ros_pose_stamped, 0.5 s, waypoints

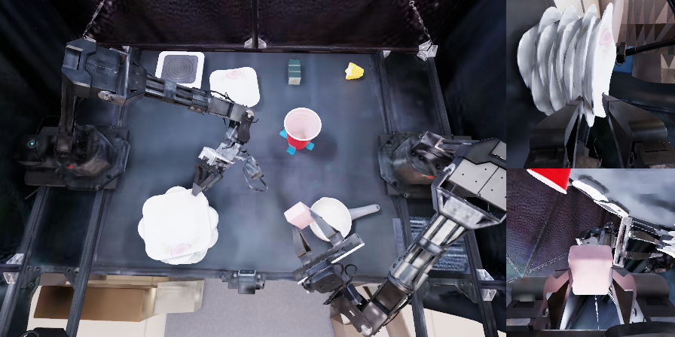R -200 -118 194, 86 50 -8, -48 75 -46, 35. L -125 127 124, -81 49 -33, -29 16 94, 20. Camera -314 -22 805, 35 2 -94, 3 -100 -1
right_pose: {position: {x: -0.1998, y: -0.1185, z: 0.1940}, orientation: {x: -0.353, y: 0.644, z: 0.015, w: 0.679}}
right_gripper: {position: 0.0353}
left_pose: {position: {x: -0.1250, y: 0.1272, z: 0.1244}, orientation: {x: 0.407, y: -0.708, z: -0.504, w: 0.280}}
left_gripper: {position: 0.0201}

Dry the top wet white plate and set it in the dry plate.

right_pose: {position: {x: -0.2000, y: -0.1184, z: 0.1940}, orientation: {x: -0.354, y: 0.644, z: 0.015, w: 0.679}}
right_gripper: {position: 0.0000}
left_pose: {position: {x: -0.1326, y: 0.1305, z: 0.1270}, orientation: {x: 0.402, y: -0.716, z: -0.497, w: 0.280}}
left_gripper: {position: 0.0192}
